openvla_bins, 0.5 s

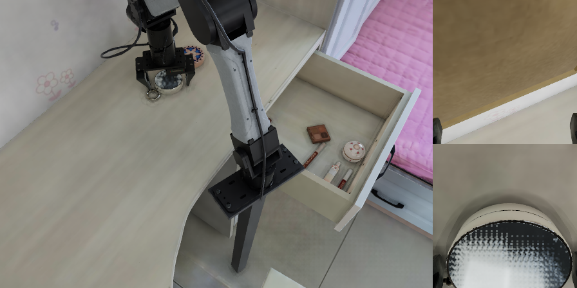R -127 -162 941, 1 55 84, 99 -12 7, 98. L -529 -14 481, -48 -31 82, 83 -46 30, 98. Camera 946, 0 -53 -85

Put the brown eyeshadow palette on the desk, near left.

167 101 86 136 123 131 212 128 128 128 128 128 128 255
